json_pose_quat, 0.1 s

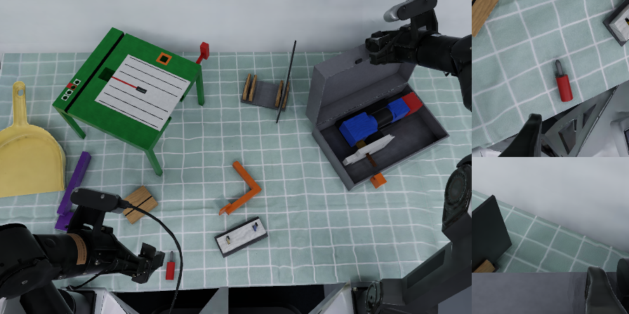R 510 -319 222, 68 34 -65, 45 -89 0, 34. L 91 154 202, 16 -38 -91, -30 -90 32, 99. Camera 0 2 847, 37 -3 -93, -1 -100 3
{"right": {"position": [0.510, -0.319, 0.222], "rotation": [0.096, -0.883, -0.212, -0.408], "gripper": 0.034}, "left": {"position": [0.091, 0.154, 0.202], "rotation": [0.179, 0.968, -0.136, 0.108], "gripper": 0.099}}

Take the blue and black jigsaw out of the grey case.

{"right": {"position": [0.509, -0.319, 0.225], "rotation": [0.093, -0.881, -0.214, -0.411]}}
